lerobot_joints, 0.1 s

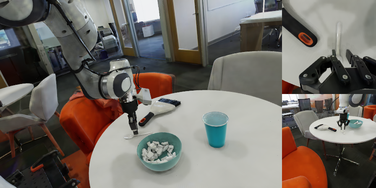R joints -23 44 22 -119 -38 154 -114, 550 23 38, -1 0 -100, -62 -78 1, 32. Camera 177 -604 535, 54 74 -40, 73 -65 -22
{"j1.pos": -23.5, "j2.pos": 44.2, "j3.pos": 21.6, "j4.pos": -118.8, "j5.pos": -38.3, "j6.pos": 154.2, "j7.pos": -114.5, "grip.pos": 37}

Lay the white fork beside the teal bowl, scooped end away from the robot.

{"j1.pos": -21.8, "j2.pos": 46.5, "j3.pos": 19.8, "j4.pos": -117.0, "j5.pos": -39.8, "j6.pos": 155.6, "j7.pos": -113.8, "grip.pos": 36}
